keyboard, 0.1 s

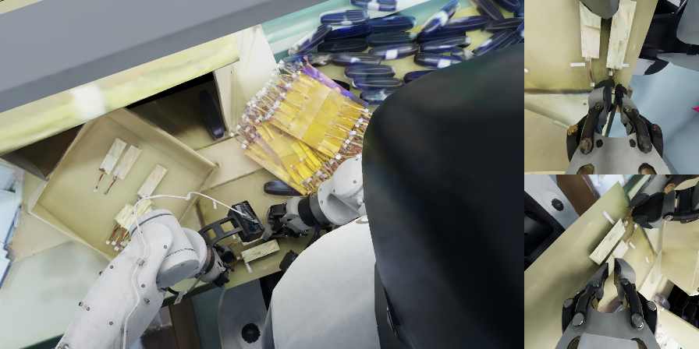R 12 1063 75, -65 72 -24, -75 -55 38, 9. L -70 1051 4, 33 94 -11, 51 -27 -81, 2. Camera 1076, 0 99 17, 100 0 0

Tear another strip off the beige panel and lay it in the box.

R> r1 L> a2 r5 s3 i3 j2 x2
